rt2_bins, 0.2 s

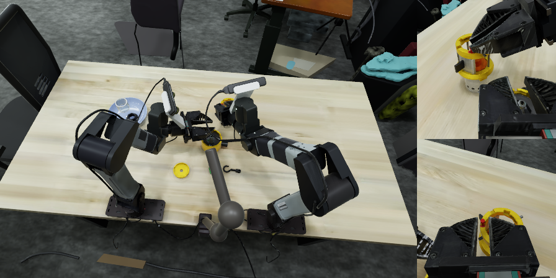R 392 -31 156, 83 40 -39, 43 -90 -1, 16. L 309 11 129, 35 -92 -17, -94 -35 0, 26. Camera -170 -8 846, 50 3 -87, 9 -100 2

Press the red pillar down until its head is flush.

0 121 127 130 129 127 132 211 133 127 135 127 122 126 187
